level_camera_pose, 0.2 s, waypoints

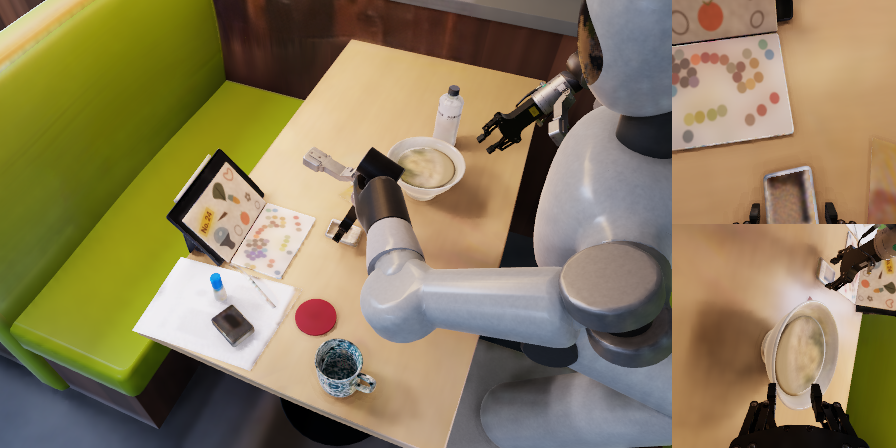R 363 816 955, -72 67 -16, -69 -72 10, 35. L 22 958 811, -27 94 22, 51 -6 86, 68. Camera 987, 0 76 65, 100 0 0
R591704489428567484431428510035 L506740453473594522551494586068

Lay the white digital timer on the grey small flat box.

R591704489428567484431428510036 L505742453473594522551495586069
